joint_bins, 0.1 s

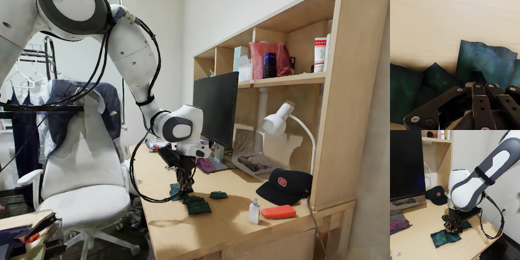R joints -10 30 14 -118 -2 144 12, 571 48 19, -7 9 -99, 14 99 8, 0. Camera 191 -551 390, 58 80 -16, 81 -59 2

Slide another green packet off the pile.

128 127 128 126 128 128 128 1
